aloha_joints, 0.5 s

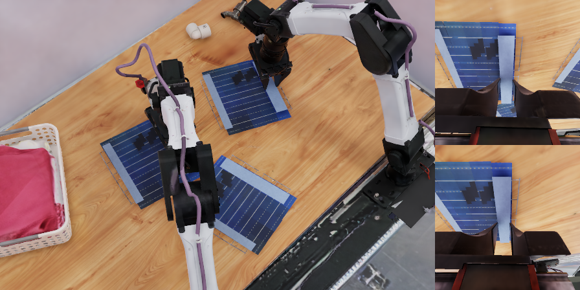R joints 6 116 86 -47 7 29, 397 -263 32, 22 -10 -97, -40 -92 0, 29. L joints -34 131 110 -48 -9 -21, 424 43 37, 37 -6 -93, -18 -98 -1, 29. Camera -190 460 1186, 39 -36 -85, -68 -74 0
[-0.590, 2.286, 1.912, -0.835, -0.158, -0.371, 0.33, 0.109, 2.026, 1.492, -0.823, 0.130, 0.505, 0.33]

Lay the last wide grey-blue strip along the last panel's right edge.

[-0.594, 2.329, 1.930, -0.813, -0.158, -0.375, 0.21, 0.096, 2.039, 1.468, -0.782, 0.125, 0.484, 0.21]
